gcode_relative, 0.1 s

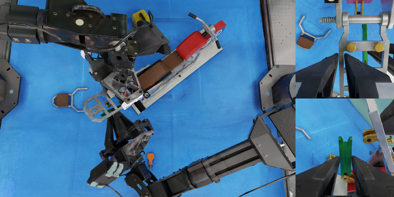R -79 75 130, 85 49 -20, 50 -62 60, 14. L -21 80 178, -17 19 -97, -77 -64 1, 6. Camera -141 5 675, 19 -3 -98, 1 -100 4

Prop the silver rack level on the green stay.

T1 G91 G1 X0.6 Y-0.6 Z-2.0 A0.0 B0.0 C0.0 S0.0
T2 G91 G1 X0.0 Y0.0 Z0.0 A0.0 B0.0 C0.0 S0.0
